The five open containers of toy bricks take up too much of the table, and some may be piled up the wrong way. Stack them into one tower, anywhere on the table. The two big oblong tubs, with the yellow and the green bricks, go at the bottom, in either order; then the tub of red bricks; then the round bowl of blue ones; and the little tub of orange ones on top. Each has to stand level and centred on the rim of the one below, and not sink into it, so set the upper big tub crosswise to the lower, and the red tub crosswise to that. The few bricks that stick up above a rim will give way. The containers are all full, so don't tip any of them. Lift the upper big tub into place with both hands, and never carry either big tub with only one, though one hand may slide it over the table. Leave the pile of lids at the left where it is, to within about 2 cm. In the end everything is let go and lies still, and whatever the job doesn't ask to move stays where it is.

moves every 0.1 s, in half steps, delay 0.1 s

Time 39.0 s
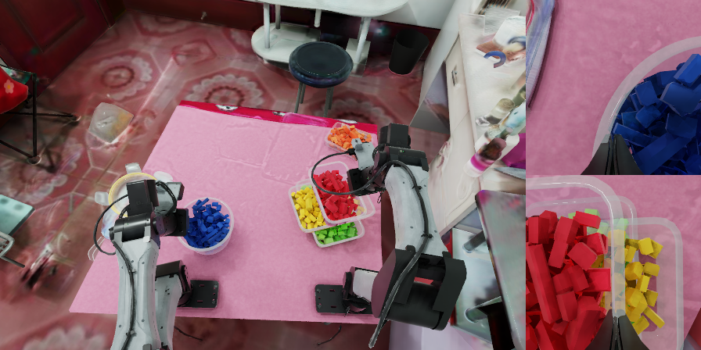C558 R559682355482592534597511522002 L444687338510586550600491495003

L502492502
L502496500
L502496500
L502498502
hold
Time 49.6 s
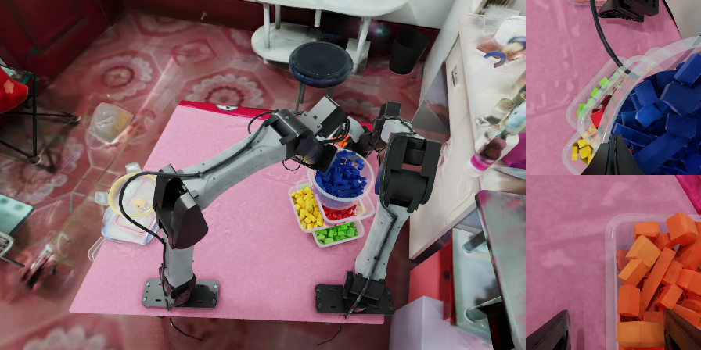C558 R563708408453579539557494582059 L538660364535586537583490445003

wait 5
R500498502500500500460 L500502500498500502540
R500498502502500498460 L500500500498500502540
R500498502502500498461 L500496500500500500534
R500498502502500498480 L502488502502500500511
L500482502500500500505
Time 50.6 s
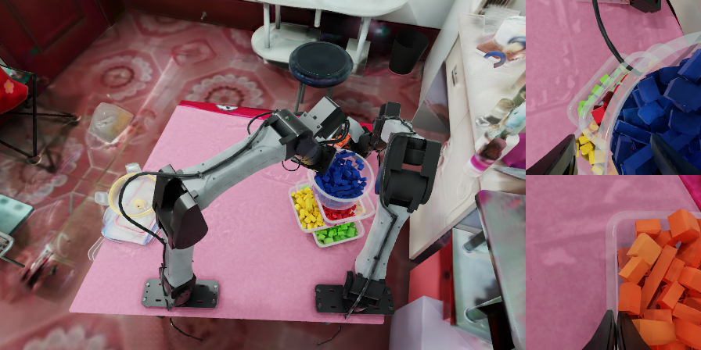C558 R563708408453579539557494582000 L538661363534587536583490445051

L500476500
R502476500 L505462503503500495500
R504452497 L507456505505500493500
R506426489502504500500 L505456505505500493500
R510398486506508499500 L505456505505500493500
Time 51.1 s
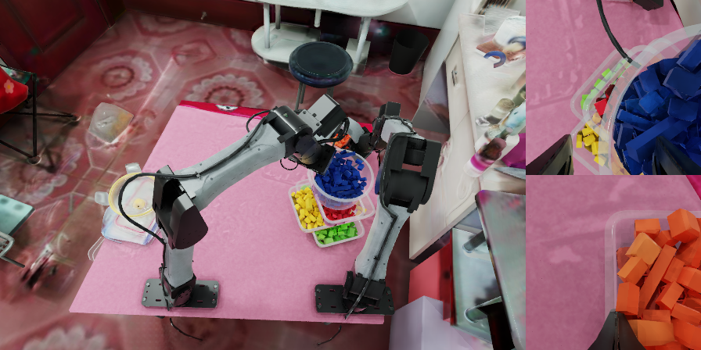C558 R562707404452581534558499582000 L536658362533588535583491445051

R512376490512510498500 L505456505505500495500
R511392502516508497500 L505462505505500495500
R509392496518510499500 L503462507505498495500
R510394486514512499500 L501464504
R509384472512514500500 L499458506505496495500
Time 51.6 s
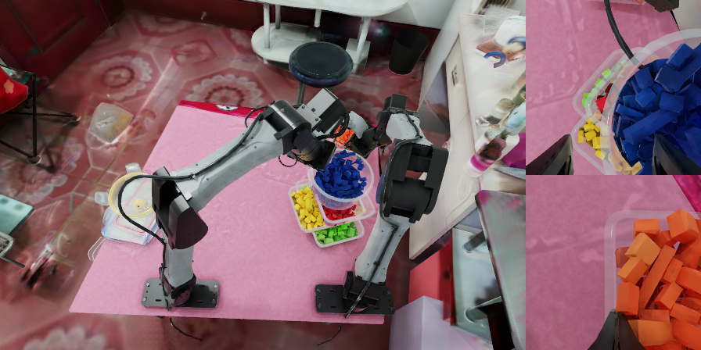C558 R562694400455581537561498579000 L535654361533587535583491445051

R508402478512512500500 L502466508505496495500
R507408474510514500500 L495470507503496495500
R505414464506514501500 L487470507504494497500
R506406456504516501500 L483464505506494497500
R508416470508514500500 L487462507507494495500
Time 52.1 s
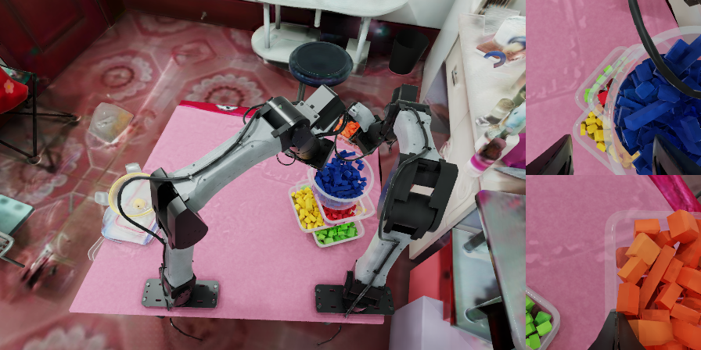C558 R562679393458581541566497575000 L533652360532588534584491446051

R509412472510514500500 L483460509507494495500
R508408468508514500500 L475462509507492495500
R507394464510516500500 L470464512507492495500
R508400480516512497500 L474468513507492495500
R509392482518514497500 L469480510506492499500
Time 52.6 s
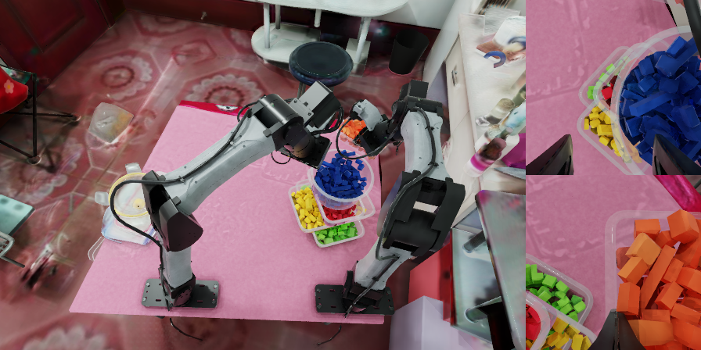C558 R562668385460581542572499570000 L530647360534586537584489447051

R509392474516514497500 L469494508504492501500
R510384468514516497500 L465498511503490504500
R510396478518514497500 L472494513504492501500
R505398475518514497500 L470490514504492501500
R501400465514514497500 L466492513504492501500
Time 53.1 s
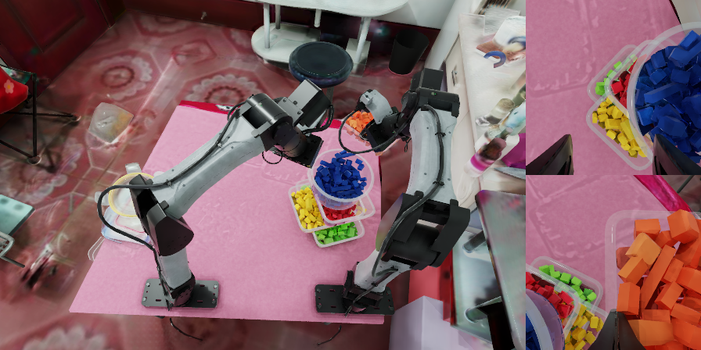C558 R562656379464581545576498565000 L526647360533587538585490449051

R500392457514516497500 L463494511504492501500
R503404471518514497500 L472494512504492501500
R487418462518514497500 L474492511504492501500
R470434449512514498500 L470496512504492501500
R459440435510518500500 L464496513504492501500
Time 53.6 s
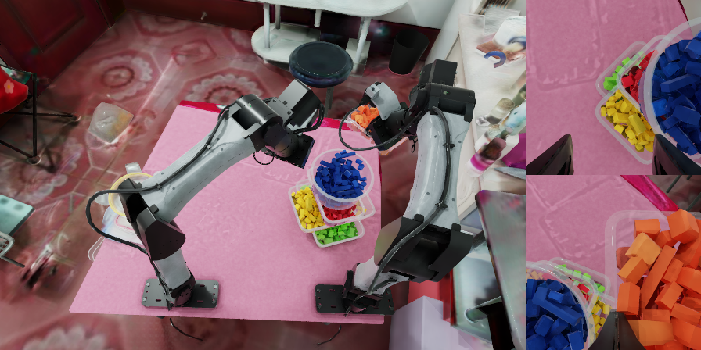C558 R560644371469581550581496558000 L520647359531587538587490452051

R466454450508514500500 L472494513504492501500
R462474450504516501500 L474492513506494501500
R456492449500516502500 L472496513506494501500
R444498441502518502500 L466496515507492503500
R463488456506518501500 L474492513506494501500
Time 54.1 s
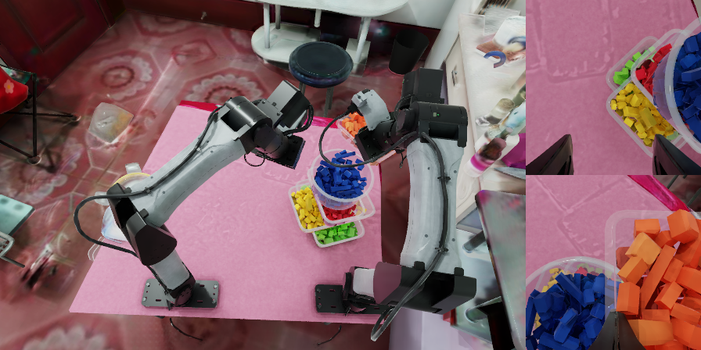C558 R549640360471580552584494554000 L515647359530587539589490455051

R472486461505520503500 L476492513506494501500
R476492468504520501500 L476496513505496503500
R473494466502518502500 L476496515505496503500
R480490469504518501500 L478496514505496503500
R487488476506518501500 L480496512505496503500
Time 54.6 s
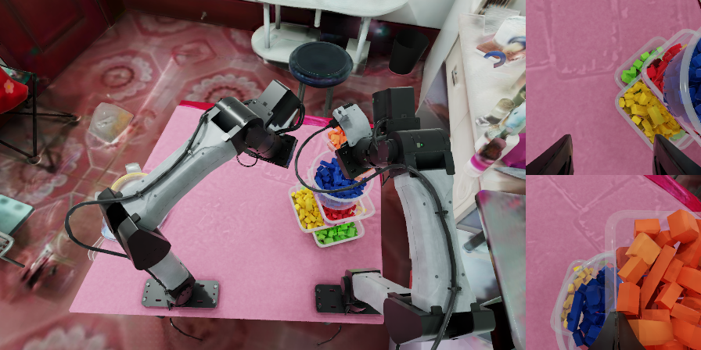C558 R540640351474580554587495550000 L511646360529587541590491457051

R495490485504516501500 L481498510505496503500
R498490488506514501500 L480498510505496503500
R496490491506512501500 L478498512505496503500
R496488489506510501500 L476496513505496503500
R496486491506510501500 L476496513505496503500
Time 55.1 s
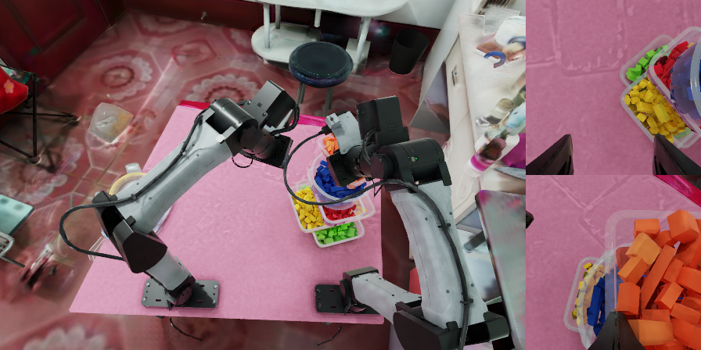C558 R537641348476580555589495546000 L508646360528587541590491458051

R496486491506510501500 L478496510505496503500
R498488490506508501500 L480496510505496503500
R503488493506508501500 L484498511
R507488497506506499500 L488498512
R508488498506506499500 L490498512
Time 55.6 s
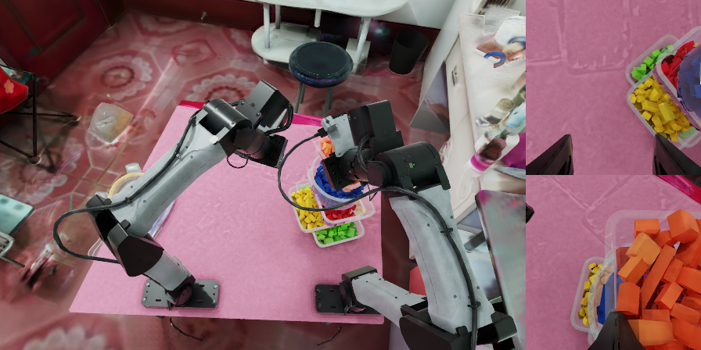C558 R535641347477580555590495544000 L506646360527587542591491459051

R508488500506504499500 L492498512
R506488499506504499500 L492498512
R506488499506504499500 L492498512
R506490499506502501500 L494498511
R504490499 L498498509
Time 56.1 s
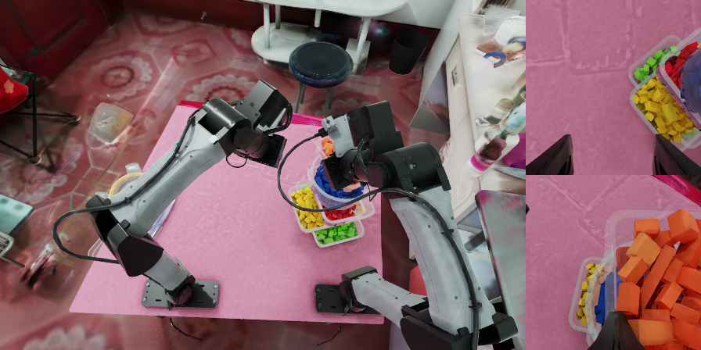C558 R536640346478579557590494543000 L505646360526586543591493460051

R502494502 L499498504
L501498504
hold
hold
hold
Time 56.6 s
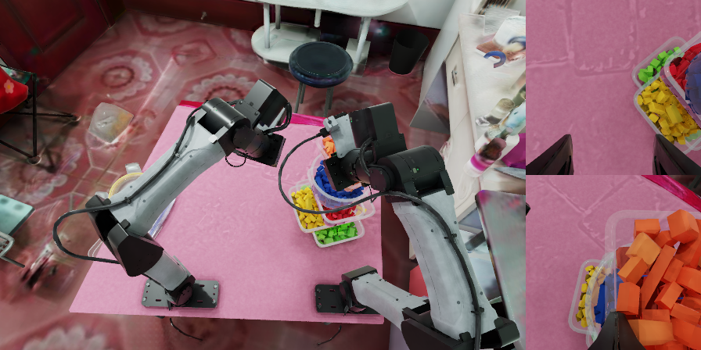C558 R536639346478578558590494542000 L505646361525586543591493460051

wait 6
R500518502
R501532504
R502532500
R501526496498500502500
R501520494
R500520492
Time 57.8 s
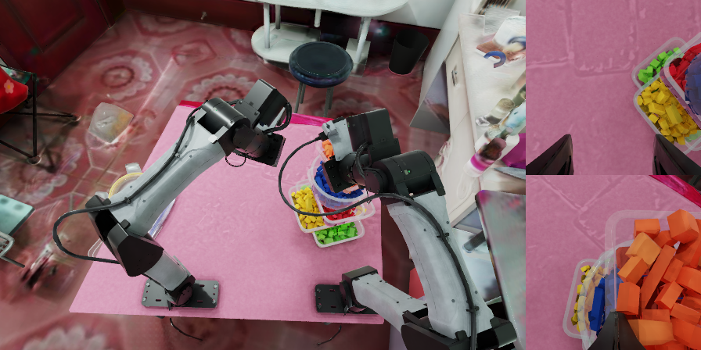C558 R537645348479579558591494541000 L505646361526586544591493460051

R500518492
R500514492
R499514494
R497514494
R497512494
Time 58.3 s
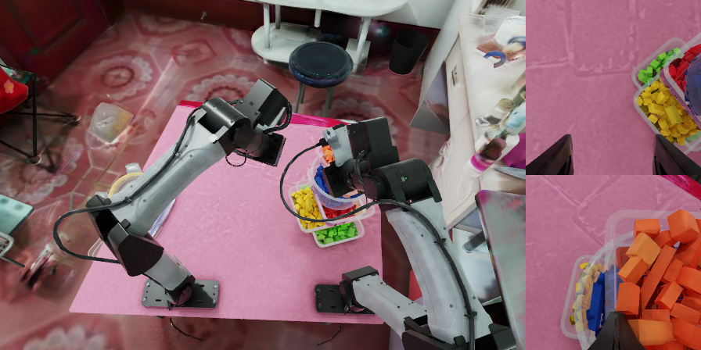C558 R537649347479579558591494541000 L505646361526586544591493460051

R499508494
R497502494
R497498496
R497498496
R497498496
R497498496
R497498496
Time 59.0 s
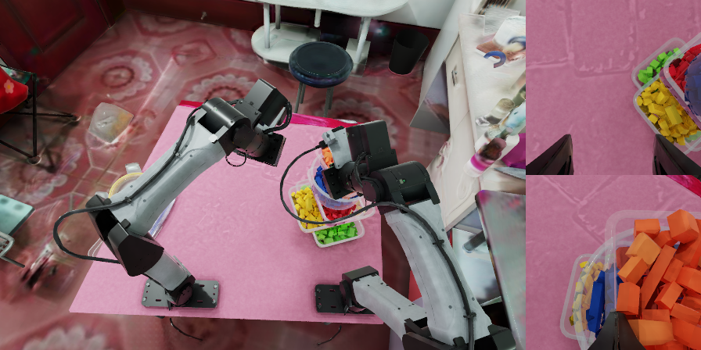C558 R537650347478579558591495542000 L505646361526586544591493460051

hold
hold
hold
hold
R500500500500500502540
R500498498500500502540
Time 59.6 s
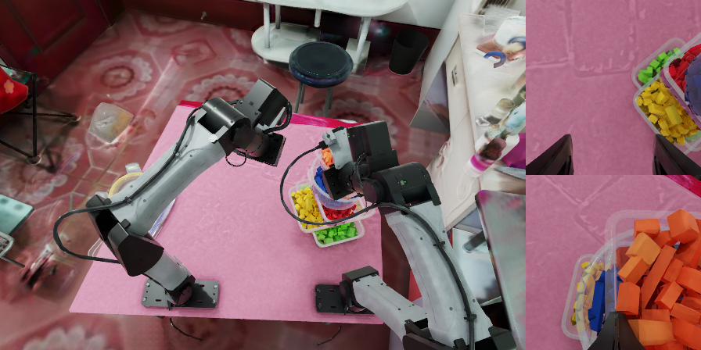C558 R537650347477578558591495542017 L505646361526586544591493460051

R502482491498500500535
R505464485496502501513
R517428481496510501506
R527398483499518504500
R550416505499528504500
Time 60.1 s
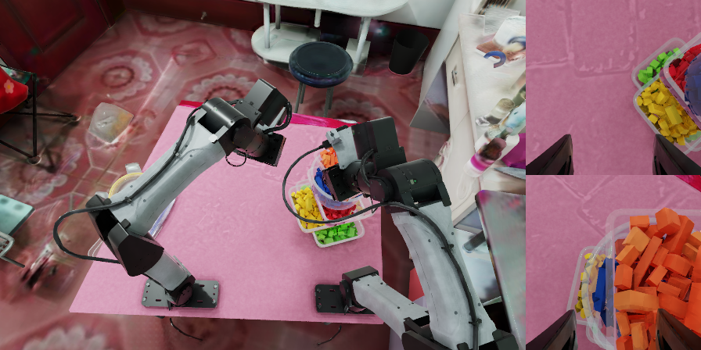C558 R539642342479581555591496540051 L505646361526586544591493460051

R568442524496536503500
R561470523493530503500
R561486531491526504500
R559490530491524504500
R556490528493522503500
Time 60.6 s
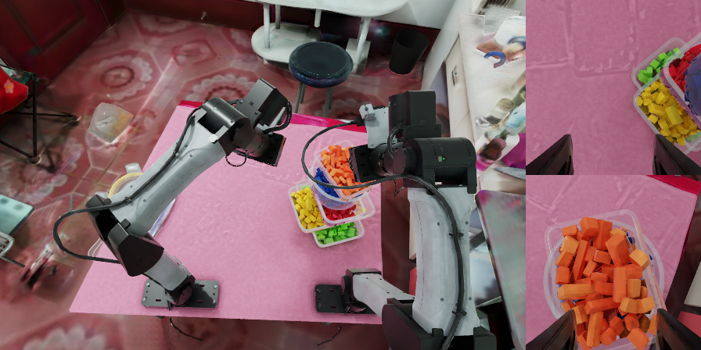C558 R554636346492583555599499516051 L505646361526586544591493460051

R534490518496512503500
R527488515498510502500
R525490514498510502500
R530490517496512503500
R525494514496510503500
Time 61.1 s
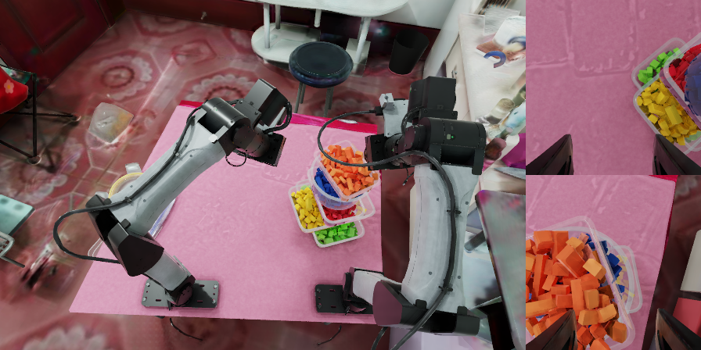C558 R562635349496585553600500506051 L505646361526586544591493460051

R521492512498508500500
R516492511498506500500
R516490511498506500500
R518492511498508502500
R518494511498508502500
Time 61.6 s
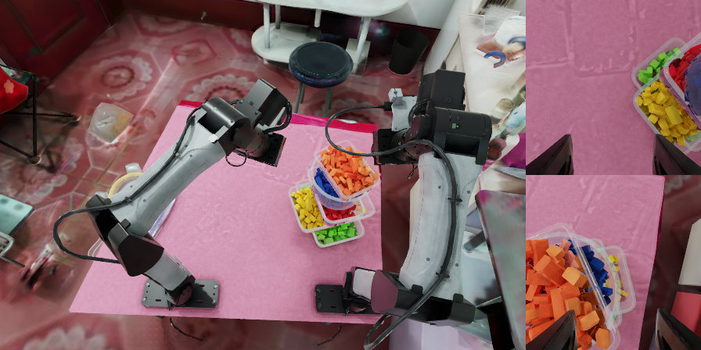C558 R566635351499586551600501501051 L505646361526586544591493460051

R514494508
R507492505
R503492504
R501492504
R501492504
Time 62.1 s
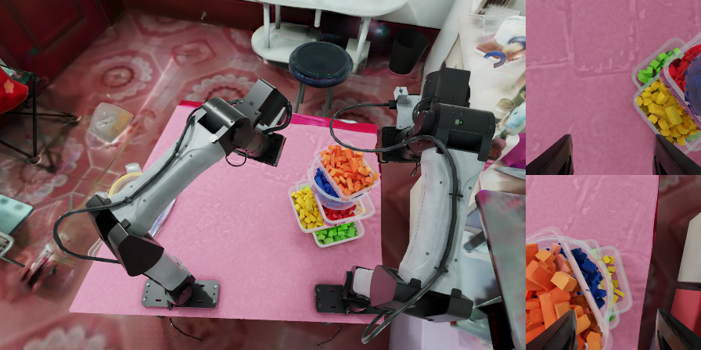C558 R567635352499586551600501499051 L505646361526586544591493460051

R501494504
R501496504
hold
hold
hold
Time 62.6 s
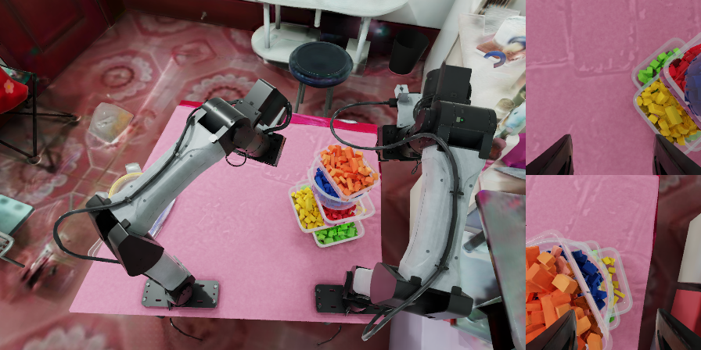C558 R567635352499586551600502499051 L505646361526586544591493460051

hold
hold
hold
hold
hold
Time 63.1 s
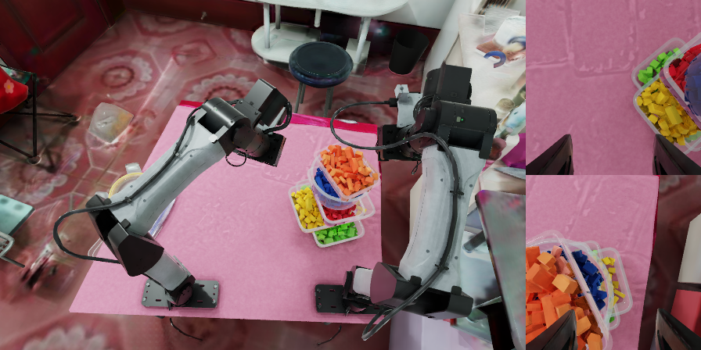C558 R567634352499586551600502499051 L505646361526586544591493460051

hold
hold
hold
hold
hold
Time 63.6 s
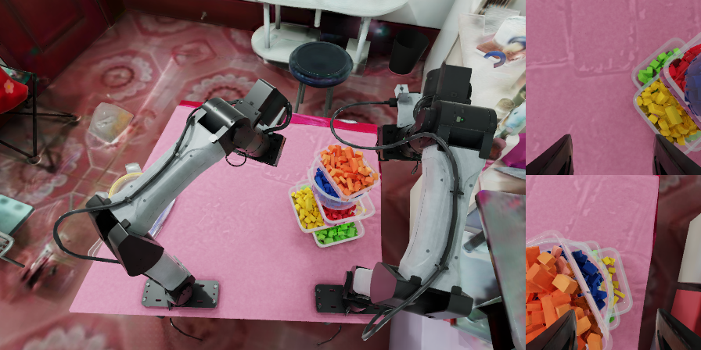C558 R567634352499586551600502499051 L505646361526586544591493460051

hold
hold
hold
hold
hold
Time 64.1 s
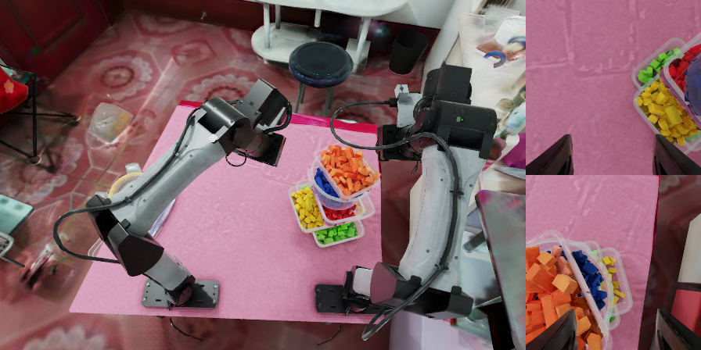C558 R567634352499586551600502499051 L505646361526586544591493460051

done
